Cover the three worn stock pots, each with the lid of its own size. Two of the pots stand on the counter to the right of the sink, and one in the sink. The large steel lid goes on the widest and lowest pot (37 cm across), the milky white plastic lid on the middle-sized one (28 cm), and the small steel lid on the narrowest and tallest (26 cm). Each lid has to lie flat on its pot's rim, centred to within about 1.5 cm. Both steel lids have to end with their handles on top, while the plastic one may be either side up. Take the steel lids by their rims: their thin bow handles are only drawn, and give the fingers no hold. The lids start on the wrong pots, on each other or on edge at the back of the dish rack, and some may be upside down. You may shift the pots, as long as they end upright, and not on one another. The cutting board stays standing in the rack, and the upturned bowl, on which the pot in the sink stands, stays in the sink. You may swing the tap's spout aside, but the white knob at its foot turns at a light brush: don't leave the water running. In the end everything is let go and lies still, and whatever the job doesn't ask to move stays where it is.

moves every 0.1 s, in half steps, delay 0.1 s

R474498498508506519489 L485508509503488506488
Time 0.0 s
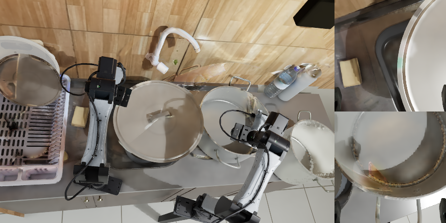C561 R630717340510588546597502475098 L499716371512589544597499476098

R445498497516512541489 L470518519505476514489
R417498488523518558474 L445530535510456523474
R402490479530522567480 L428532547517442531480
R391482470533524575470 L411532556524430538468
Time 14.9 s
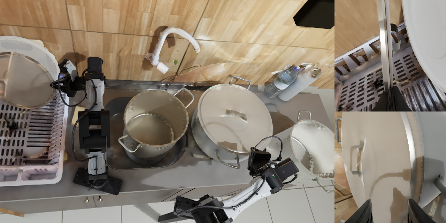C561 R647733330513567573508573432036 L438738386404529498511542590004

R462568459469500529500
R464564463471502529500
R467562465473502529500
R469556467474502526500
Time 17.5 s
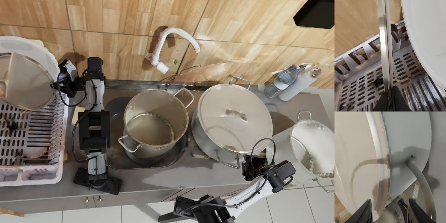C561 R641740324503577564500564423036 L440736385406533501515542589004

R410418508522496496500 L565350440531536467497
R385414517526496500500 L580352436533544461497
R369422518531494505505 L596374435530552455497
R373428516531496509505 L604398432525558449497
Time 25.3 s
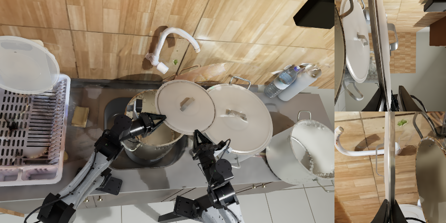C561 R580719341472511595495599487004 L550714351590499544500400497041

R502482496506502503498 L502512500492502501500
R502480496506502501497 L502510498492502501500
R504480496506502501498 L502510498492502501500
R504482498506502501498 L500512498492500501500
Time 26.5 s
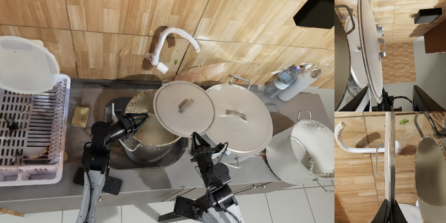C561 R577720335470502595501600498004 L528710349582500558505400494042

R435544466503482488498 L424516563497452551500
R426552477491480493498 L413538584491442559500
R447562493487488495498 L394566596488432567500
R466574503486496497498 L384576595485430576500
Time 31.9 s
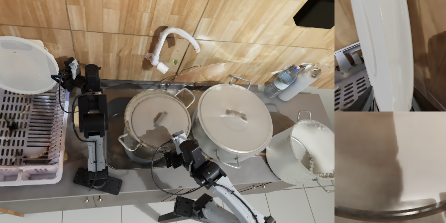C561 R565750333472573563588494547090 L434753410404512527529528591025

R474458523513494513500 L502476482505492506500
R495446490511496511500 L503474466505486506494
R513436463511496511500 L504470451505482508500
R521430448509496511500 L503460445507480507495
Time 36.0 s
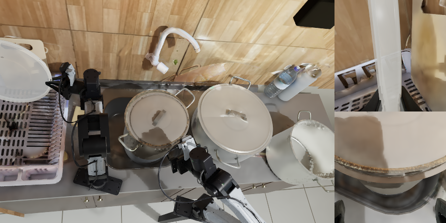C561 R570739328466567566588497548090 L435733387401505514514526596016

R480524542500478500500 L519414428490536519490
R465522531500478500500 L531412421487544531490
R467518529500484500500 L541408426486552541490
R476512526502492500500 L561420442485556554490
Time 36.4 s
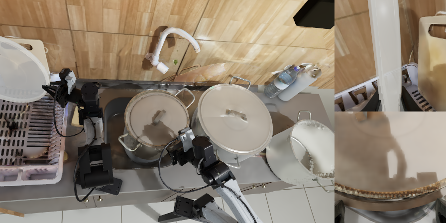C561 R566742335461569561584499555090 L439717371405494530527527592016

R484506524 L574426457486558564490
R491504515 L592438477485556572490
R495504511 L601444489485554578490
R497504506 L616448495487550582490
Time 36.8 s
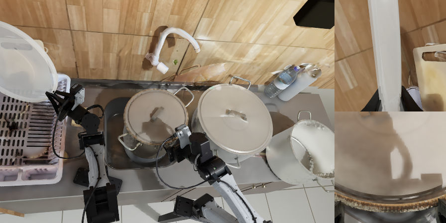C561 R565743337461568562584498555090 L449707361421469553540539583016

R498506504 L626452498490548585490
R517490486502498496500 L639456499490546587490
R535474469504498496500 L647458500490544589490
R556454459511494487494 L655464502492542589490
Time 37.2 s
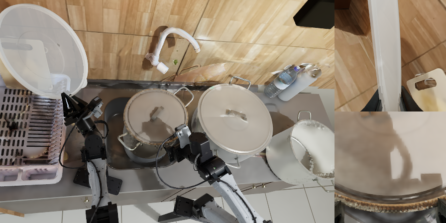C561 R565742337461568562583497556090 L466699358451446568539556573016

R574442455516492480494 L657476502492540589490
R591440467525490466488 L659488501492538589490
R600450477530488453491 L658494495492536589490
R607454486533486441485 L658504495494534587490
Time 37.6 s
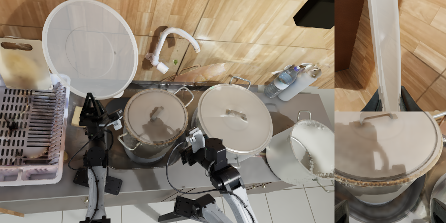C561 R579729334467560573582481553077 L488692356491433574527569567016

R606448490536482434489 L656510494494534585490
R600440495540480428487 L656510490498536583490
R592440497539478424492 L651506480501538580490
R586434500541476422493 L648510476503542578490
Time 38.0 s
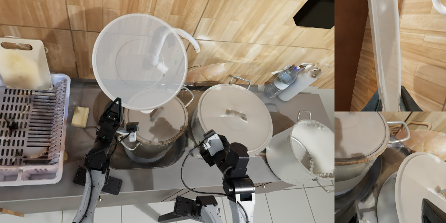C561 R596719334483552584573450546061 L509692354529437572514578561016

R583428506541476420500 L646518476501544574490
R582418517543474418500 L649534486495546571490
R577408525544470416500 L652548496486548570490
R571412532541468420500 L654562514476546565490
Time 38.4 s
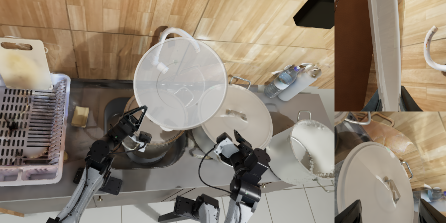C561 R617706336501536593543416532057 L534692347570456555503580560016

R565418532537468422500 L651566522471544559490
R545432526530470435500 L650562534464540550490
R528440518527474445500 L645556543462536542490
R505458508519478464500 L638540557458526528490
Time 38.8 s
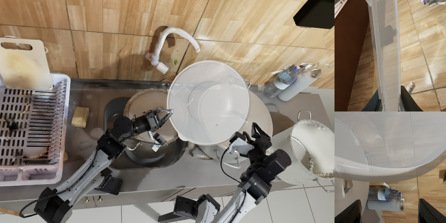C561 R630696341503522597512403522057 L558700352590488541492590544016

R492472503512484477500 L633526566457520516490
R476482500507484489500 L627522575452512504490
R480488498505490493500 L620508585451504494490
R486494497504494498500 L605490593456496484490
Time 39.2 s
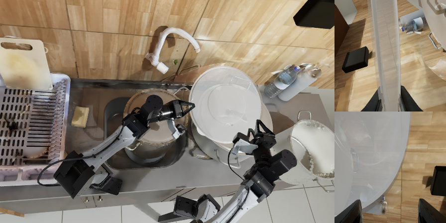C561 R631693342501518598503402518057 L577705363594505535485596525016

R490498497 L593478598460490478490
R492502499 L572476582468488475490
R496506498 L556472567476490474490
R498506500 L534474537486494479490
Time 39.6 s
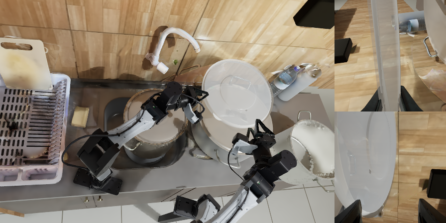C561 R630691341499516599501401516057 L591706378592509538489599503016

R502508500 L522472518494496482490
R504510502 L513476507501498486490
R504510502 L513478505503500488490
R504508502 L513480505505500489490
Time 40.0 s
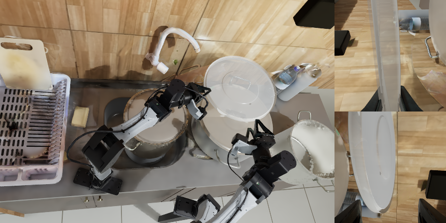C561 R629691341498516599501401516057 L593705380591508540493600497016

R504506502 L513482505505500491490
R502504502 L513484505505500491490
R502504500 L508488503503500494490
L504494502
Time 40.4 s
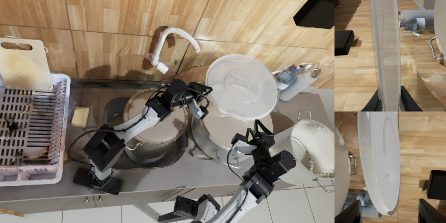C561 R629692341498516599501401516057 L594703381592504540497600498016

L500496502
hold
hold
hold
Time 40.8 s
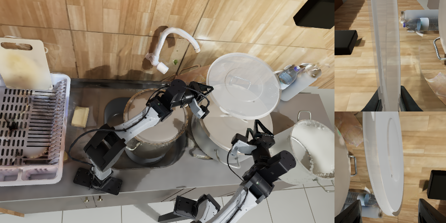C561 R629692341498516599501401516057 L594702381592502540498600499016

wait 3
R501512506505500487494
R501524510514498477494
R502530524516500472495
R503518534518500472500
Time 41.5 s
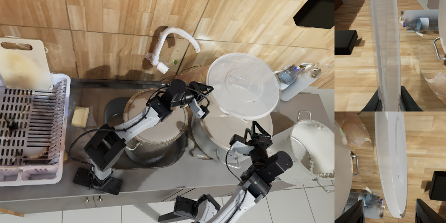C561 R629697342498516599499401516051 L594702381592502540498600499016

R503490550516500476500
R507480558514504483500
R509476555511506487500
R512478545509506489500
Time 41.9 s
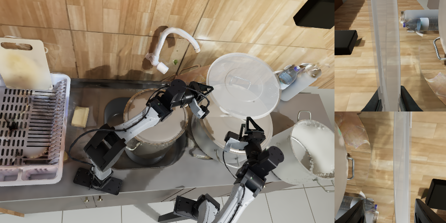C561 R628701350496513599491401512050 L594702381592502540498600499016

R512474525509508491460
R509472511509506493460
R504472502508506495470 L500496498
R504482498504504496485 L498482496504500496490
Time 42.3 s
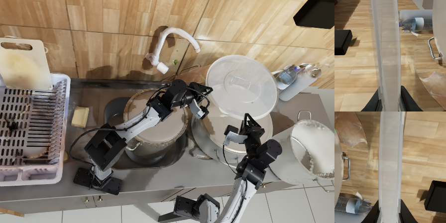C561 R629701355497512599490401511016 L594705381592505540495600497016

R504482498504504496486 L498482496504502496490
R506482497504504496486 L498484496504502496490
R504482498504504496490 L498484496504500496490
R504484498504504496490 L498484498
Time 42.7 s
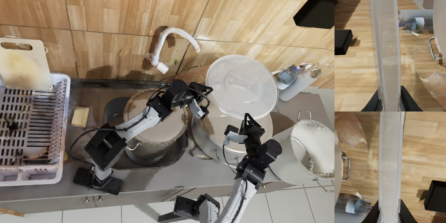C561 R629700355497511599490401511015 L594704381592505540496600498016

R506488499 L498488498502500498540
R506494499 L498494498502500500540
R504496500 L498500498500500500531
R496490500 L498518498496500504500
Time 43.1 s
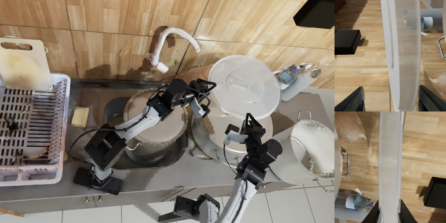C561 R631700355500512599489401512015 L594700381592499540500600502055

R494490501504496498490 L500524500495500507500
R494490501 L500524500495500507500
R494490501 L498524500495500507500
R496490500 L477524490495500507500
R496490500 L456524482495500507500
R496490500 L425520469494500505500
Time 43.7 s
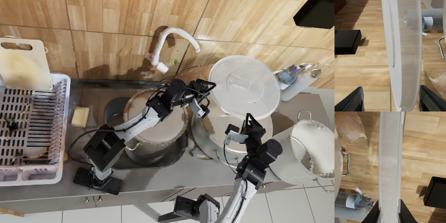C561 R631700355500512599489401512015 L592701379592501540499600500055

R496490500 L401514467494498505500
R540502480504514502490 L378514479490488503500
R587518460504532504490 L366516488484480503500
R621532443505546506490 L354522504474468502500
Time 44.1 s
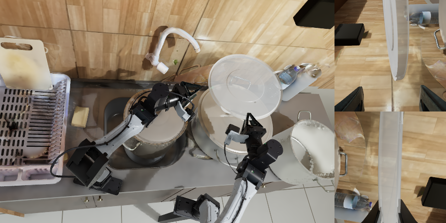C561 R633699354502510600488401510015 L575698375589499545500600501055

R629548440503550510490 L347530514468460503500
R625554442503548514490 L341538521462454504500
R625552444503546514490 L339546523458452502500
R629550442505548514490 L337552523456450500500
